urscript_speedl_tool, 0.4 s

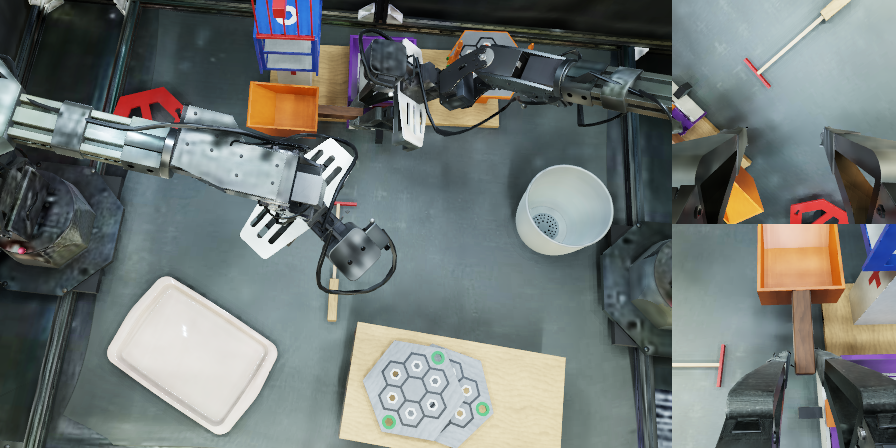R 41 806 418, -76 64 3, 3 -1 100, 15. L -30 736 253, 8 98 19, -68 20 -71, 52. Camera 916, 1 96 30, 100 -1 0

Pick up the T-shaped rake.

speedl(in_tool([0.003, -0.001, -0.001, 0.01, 0.00, 0.00]), a=5) # right
rq_move(255) # right
speedl(in_tool([0.055, 0.044, 0.051, -0.15, 0.10, 0.70]), a=5) # left
rq_move(48) # left
